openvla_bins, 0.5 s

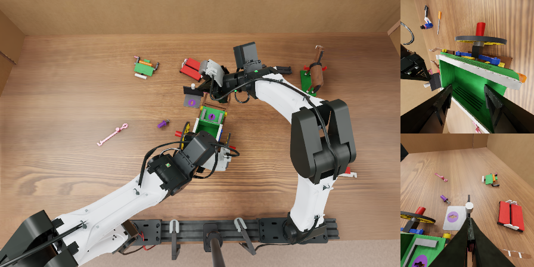R 3 -148 757, -83 5 55, 18 -92 36, 4. L 5 31 702, 25 -30 92, -13 93 34, 56. Camera 791, 0 -32 -95

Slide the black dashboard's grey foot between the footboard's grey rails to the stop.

172 138 116 128 132 141 0 128 128 128 128 127 128 154
